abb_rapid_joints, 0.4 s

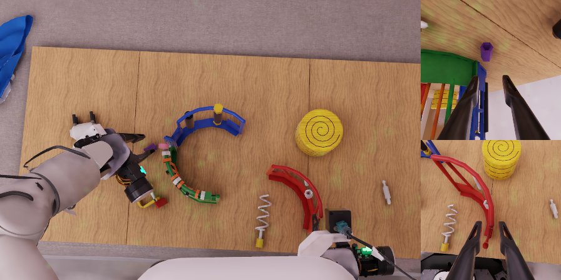R joints 28 -20 19 -50 1 -24 55, 179 -148 136, 72 2 -69, 2 -100 -1, 19. L joints -78 38 -122 19 99 9 -7, 311 137 62, 31 -44 -84, 83 56 1, 27. Camera 141 26 1058, 18 0 -98, -3 -100 0
T_ROB_R: MoveAbsJ [27.8,-19.6,18.7,-50.5,1.0,-23.6,54.7], vmax, fine, tool0;
T_ROB_R: g_MoveTo 18.7;
T_ROB_L: MoveAbsJ [-78.0,38.2,-122.5,19.0,99.3,8.5,-7.0], vmax, fine, tool0;
T_ROB_L: g_MoveTo 26.8;

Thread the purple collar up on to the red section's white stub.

T_ROB_R: g_MoveTo 20.1;
T_ROB_L: MoveAbsJ [-77.3,37.6,-123.2,20.0,100.5,9.3,-6.6], vmax, fine, tool0;
T_ROB_L: g_MoveTo 27.7;
